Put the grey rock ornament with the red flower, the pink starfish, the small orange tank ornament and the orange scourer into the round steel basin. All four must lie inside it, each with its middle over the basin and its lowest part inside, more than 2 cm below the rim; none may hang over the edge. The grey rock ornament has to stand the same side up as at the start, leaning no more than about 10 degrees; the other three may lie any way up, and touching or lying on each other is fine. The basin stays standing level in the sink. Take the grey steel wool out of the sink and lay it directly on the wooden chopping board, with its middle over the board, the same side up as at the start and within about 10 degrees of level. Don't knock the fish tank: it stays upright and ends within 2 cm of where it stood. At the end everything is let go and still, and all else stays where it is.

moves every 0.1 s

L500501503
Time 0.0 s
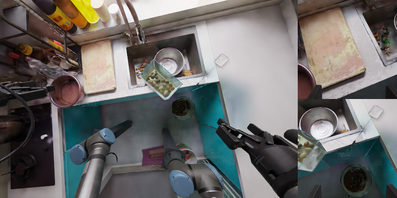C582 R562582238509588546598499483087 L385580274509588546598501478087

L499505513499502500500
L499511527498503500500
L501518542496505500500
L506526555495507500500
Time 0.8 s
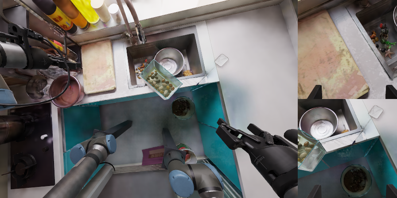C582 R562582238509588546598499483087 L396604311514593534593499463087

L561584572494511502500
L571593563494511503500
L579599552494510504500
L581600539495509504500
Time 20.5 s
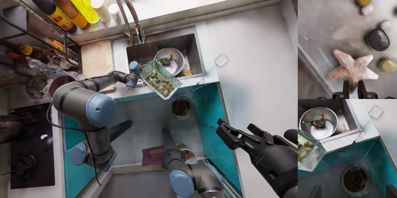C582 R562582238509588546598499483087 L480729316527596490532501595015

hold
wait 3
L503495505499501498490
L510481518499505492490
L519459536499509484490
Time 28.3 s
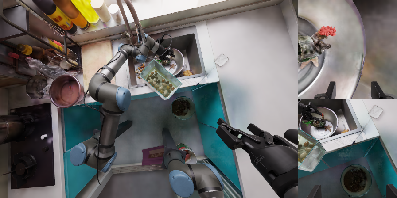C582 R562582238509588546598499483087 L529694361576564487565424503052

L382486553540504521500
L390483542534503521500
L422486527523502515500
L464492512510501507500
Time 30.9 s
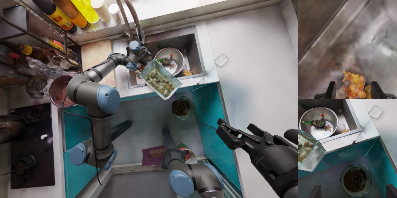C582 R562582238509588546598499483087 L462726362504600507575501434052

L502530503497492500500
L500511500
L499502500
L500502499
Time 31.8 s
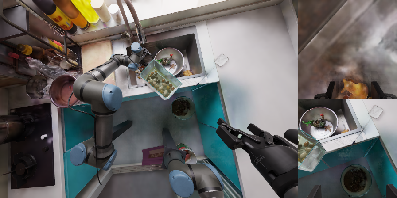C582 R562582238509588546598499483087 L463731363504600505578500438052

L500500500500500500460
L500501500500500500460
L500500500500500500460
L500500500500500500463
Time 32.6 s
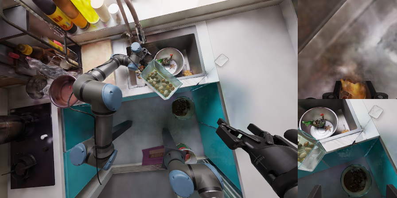C582 R562582238509588546598499483087 L463730362506600504577498436037

L506444492498516482490
L508419489499521476490
L508411486501522474490
L507418486504520477490
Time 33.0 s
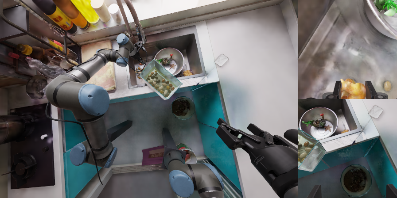C582 R562582238509588546598499483087 L466703358534594498555478420037

L504442490504513484490
L502471496503506492490
L499491499
L499498500
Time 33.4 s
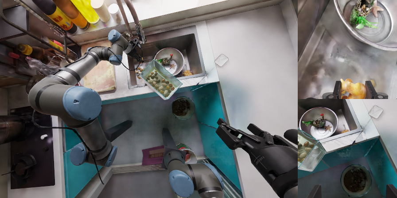C582 R562582238509588546598499483087 L467693356544590497546475415037

L499498500
L500497501
L499497501
L499498501
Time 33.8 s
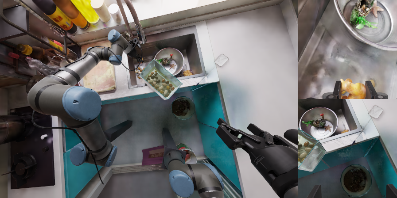C582 R562582238509588546598499483087 L466693356544590497546475415037

hold
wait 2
L510500499499503498490
L534503495498510492490
L567505490497519484490
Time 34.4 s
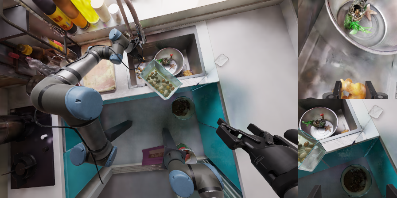C582 R562582238509588546598499483087 L474693355549587492538471412037

L593506483497526476490
L606502478497528470490
L606498475498526468490
L595495475499522469490
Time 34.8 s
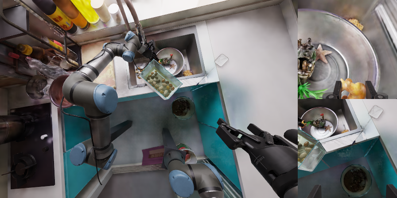C582 R562582238509588546598499483087 L510692346571564469494462408037

L575494479500516475490
L548497486500509483490
L522500494500504493490
L506502498
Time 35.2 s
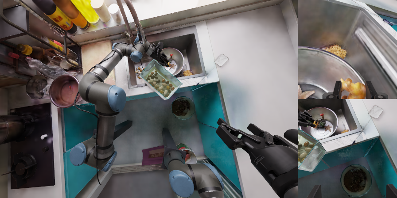C582 R562582238509588546598499483087 L526690341578549460477464410037

L501503499
L500503499
L500503499
L500502499
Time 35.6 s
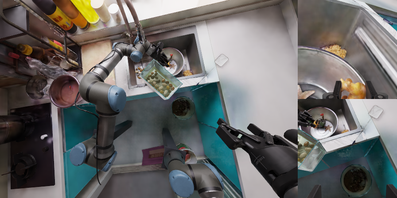C582 R562582238509588546598499483087 L526690341577549460476464410037

hold
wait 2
L502505501503502500490
L507516505511506499490
L514530511521513498490
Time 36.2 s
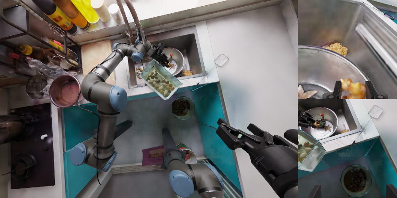C582 R562582238509588546598499483087 L528694342576552460472471408037

L519541515530519498490
L522549516535524498490
L523551516537525498490
L522547515534524498490
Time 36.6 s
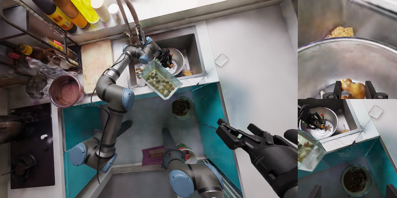C582 R562582238509588546598499483087 L536712347567565465445511417037

L517537512528519499490
L511523508518513500490
L505510504508506500490
L502501502
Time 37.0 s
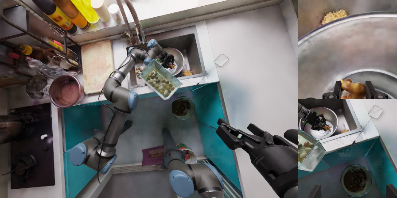C582 R562582238509588546598499483087 L539720349563572469434528430037

hold
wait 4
L501503500
L504509498
L505512497
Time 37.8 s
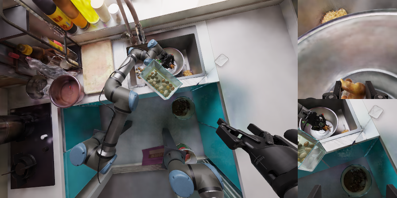C582 R562582238509588546598499483087 L540722349563571469434528430037

L504508497
L501503499
hold
hold
hold
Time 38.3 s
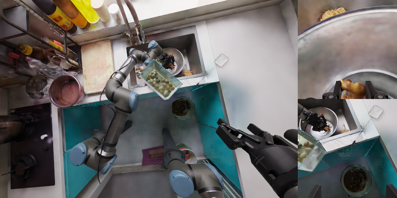C582 R562582238509588546598499483087 L541723349563571469434528430037

L501500500500500500515
L500501500500500500515
L500501500500500500515
L500500500500500500509
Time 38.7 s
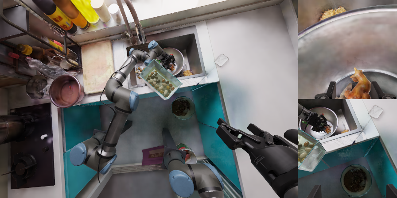C582 R562582238509588546598499483087 L541723349563571469434528430052

hold
hold
hold
hold
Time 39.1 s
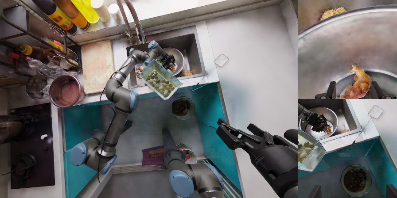C582 R562582238509588546598499483087 L541723349563571469434528430051

L499495500499498500500
L495482500495493499500
L490465499491488499500
L486454498488485498500
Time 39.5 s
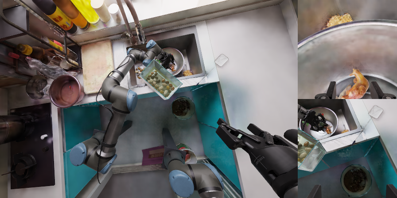C582 R562582238509588546598499483087 L539716348566569470441523422051

L486455495488486498500
L489467495491489498500
L495483498496495499500
L498494501
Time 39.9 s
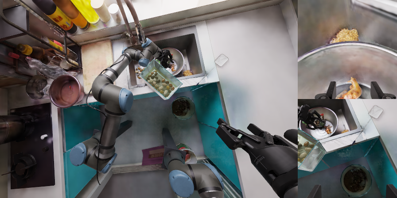C582 R562582238509588546598499483087 L535706347571565471451516414051

L500498501
hold
hold
L489496502499499501500
L461486505496497505500
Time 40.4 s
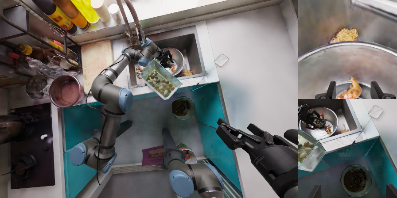C582 R562582238509588546598499483087 L533705347570565471452514414051

L422470505491495509500
L388454497487494512500
L368444479484494512500
L362438457482494511500
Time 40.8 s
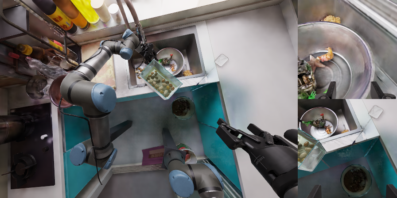C582 R562582238509588546598499483087 L493690344563569465457492410051

L412459466488496507500
L421460456488497505500
L426460447487498504500
L415452433485497504500
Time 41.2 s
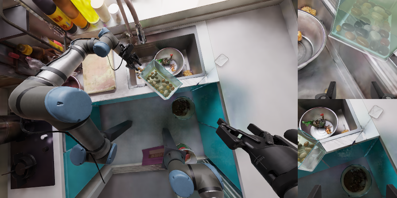C582 R562582238509588546598499483087 L460674327559567455463474411051

L449468454490498503500
L478485478496499501500
L494496495
hold
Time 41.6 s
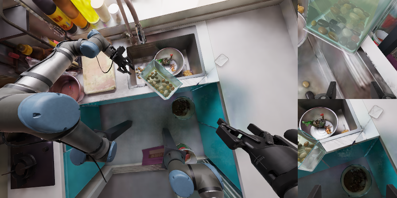C582 R562582238509588546598499483087 L451668319559565452464468412051

hold
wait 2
L495494500501500501500
L482480499503501504500
L463460497506501508500
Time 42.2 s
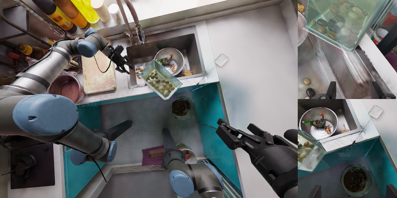C582 R562582238509588546598499483087 L447664319556568453465469412051

L444439493509502513500
L427423486512501517500
L415410477514501521500
L407403464514499523500
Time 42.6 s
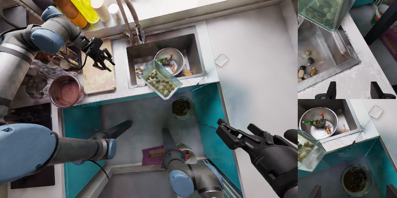C582 R562582238509588546598499483087 L420635314539585465469476408051

L405398451514499526500
L406398437513497528500
L412401427513496529500
L421409419511494528500
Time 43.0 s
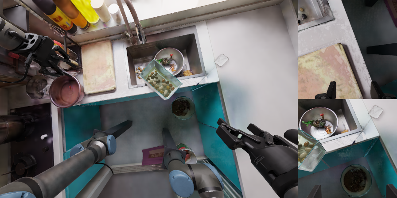C582 R562582238509588546598499483087 L385599292508598483480485403051

L433418416509493526500
L446430419507493524500
L460444428506493520500
L473459443504495516500
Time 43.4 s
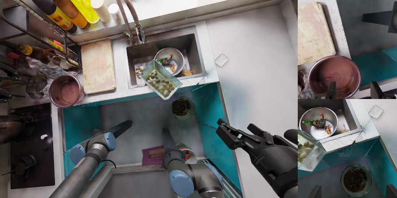C582 R562582238509588546598499483087 L365574265480598492492491401051

L485475463502497510500
L494490484501499504500
L499499496
hold
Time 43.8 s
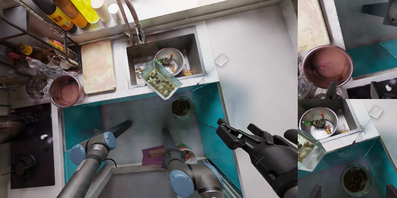C582 R562582238509588546598499483087 L363569259475597494494492400051

hold
hold
R503495503501500498500
R512483510503498492500
R524464519505497484500
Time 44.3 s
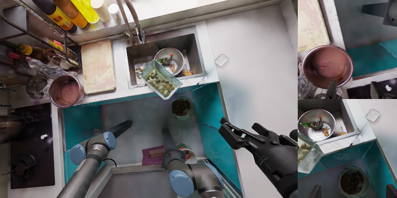C582 R565578240514587548598493484087 L363569258475597494494492400051

R534446526507496477500
R538434528508496473500
R538429527507496472500
R533431523506498474500
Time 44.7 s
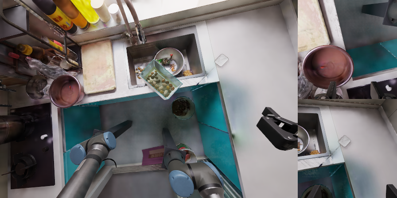C582 R578555249538574556592463486087 L363570258475597494494492400051

R526441517505499479500
R516461510503500486500
R507482504501500494500
R502495502
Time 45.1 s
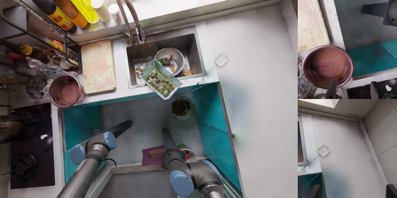C582 R584542252550565558584449485087 L363570258475597494494492400051

hold
hold
hold
R499497501501499499500
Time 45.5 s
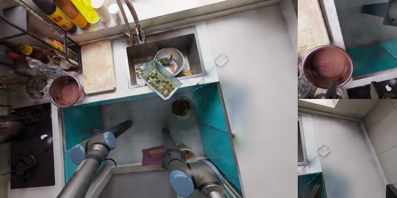C582 R584542253550565558585449485087 L363570259475597494494492400051

R495490505501498497500
R490480512502496494500
R484468518502494491500
R477457523504491488500
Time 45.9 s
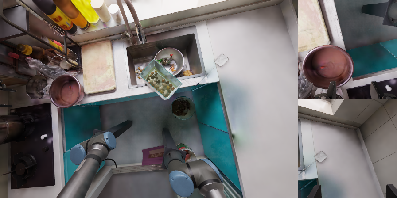C582 R580534257551559562581442489087 L363570259475597494494492400051

R470446527505490485500
R462436529506489483500
R455427528507489482500
R448420525509488481500
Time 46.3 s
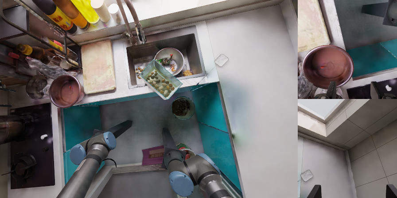C582 R567510268553543573568427494087 L363570259475597494494492400051

R441414521510488480500
R435409514512488480500
R430406506512490480500
R428405496514491481500
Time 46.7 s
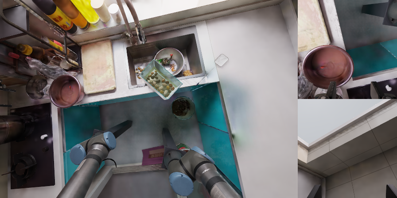C582 R543476273550518585548413491087 L363570259475597494494492400051

R428405486514492482500
R430408474514493484500
R434411464514495486500
R441416455513497489500
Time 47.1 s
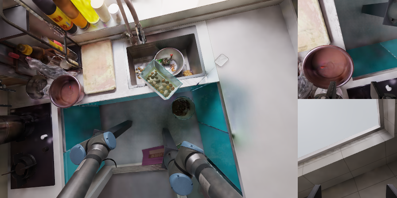C582 R518442264544493590530407478087 L363570259475597494494492400051

R449423447512498491500
R458432441510500493500
R467441438509501494500
R477449437507502495500
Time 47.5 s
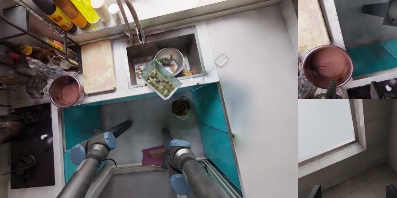C582 R502417243543478588522408466087 L363570259475597494494492400051

R485458437505502497500
R493467438503502498500
R500476442501503499500
R505483446499503499500
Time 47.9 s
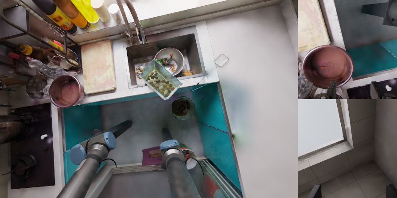C582 R500406221545474585518409462087 L363570259475597494494492400051

R509490451497504499500
R511495456496503499500
R513499462495503499500
R513501467494502499500
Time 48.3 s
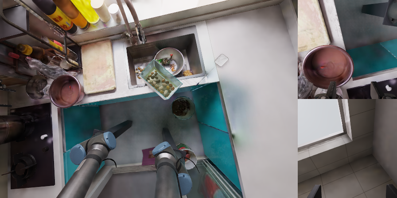C582 R504404205548478585516407467087 L363570259475597494494492400051

R513503472494502499500
R511504477495502499500
R509504482496502499500
R507503487497501498500
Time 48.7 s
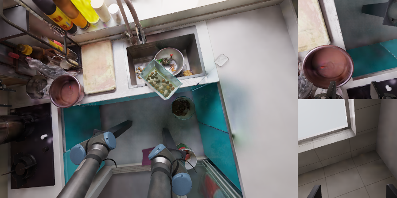C582 R508405197550483585515405473087 L363570259475597494494492400051

R504502492
R501500497
hold
hold
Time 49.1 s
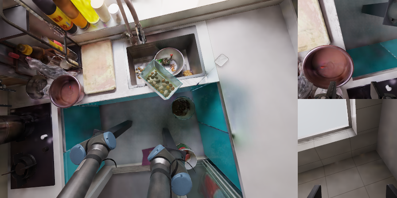C582 R508406196550484585514405474087 L363570259475597494494492400051

hold
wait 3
R506502506498500500500
R522506523494500500500
R544515549488500500500
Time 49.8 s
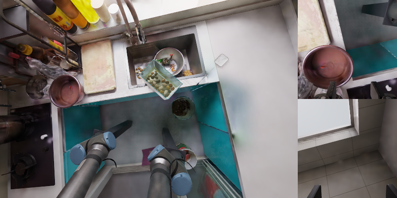C582 R513407201550487586514403478087 L363570259475597494494492400051

R566527577481499500500
R582543602474497500500
R592562621469495499500
R560545582479496499500
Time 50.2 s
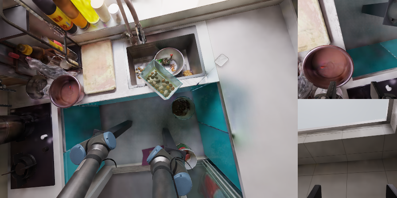C582 R543423236547515587514402510087 L363570259475597494494492400051

R561560591476494499500
R566586610470491498500
R558577597474492499500
R551592596473489498500
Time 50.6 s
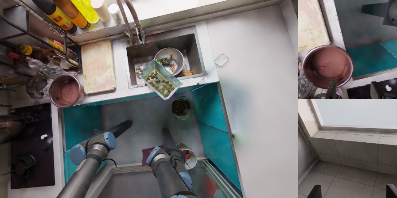C582 R565449269539542582511410541087 L363570259475597494494492400051

R548619606469485498500
R542608596472486498500
R530618586472485499500
R522643587469480499500
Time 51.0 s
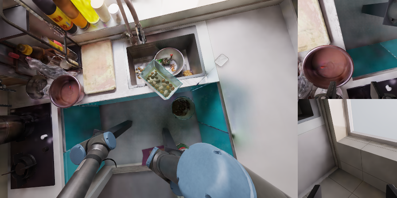C582 R580491303525570567500431572087 L363570259475597494494492400051

R519627576473482499500
R508628562475481500500
R499646557472477501500
R498630550475480502500
